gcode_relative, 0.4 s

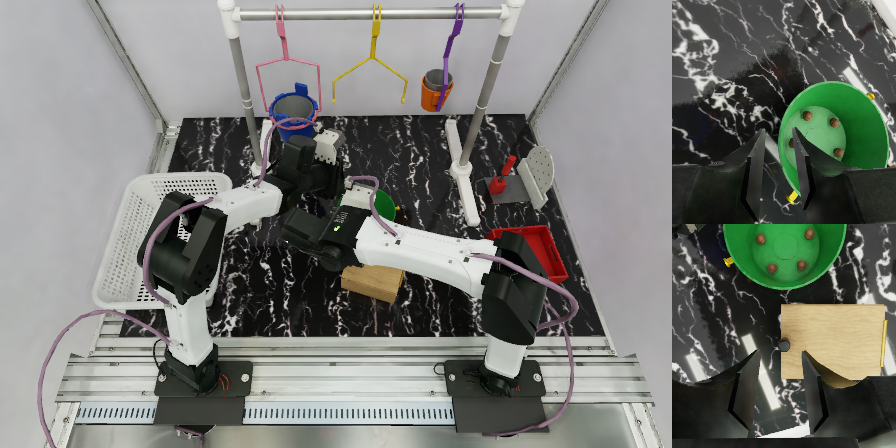R 250 -2 137, 66 -18 -73, -30 -95 -4, 39. L 444 11 96, 57 -64 -51, -59 -76 29, 24. Camera -119 10 850, 51 2 -86, 0 -100 -2

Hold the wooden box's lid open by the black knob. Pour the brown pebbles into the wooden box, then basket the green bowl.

T1 G91 G1 X0.2 Y-0.5 Z0.9 A0.4 B0.1 C0.0 S40.2
T2 G91 G1 X0.0 Y0.0 Z0.0 A0.0 B0.0 C0.0 S23.9
